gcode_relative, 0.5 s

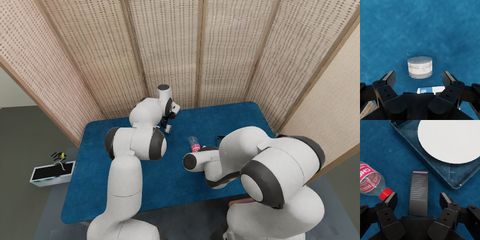R 368 -127 87, 35 -36 -86, -73 -69 0, 72. L 682 101 101, -1 1 -100, -88 48 1, 80. Camera -86 32 1099, 62 -1 -79, -6 -100 -3

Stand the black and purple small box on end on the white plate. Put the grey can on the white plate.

T1 G91 G1 X0.9 Y-2.2 Z-42.8 A-0.8 B-0.4 C-1.5 S71.5
T2 G91 G1 X2.0 Y1.0 Z-51.9 A-0.6 B-0.7 C2.9 S80.2
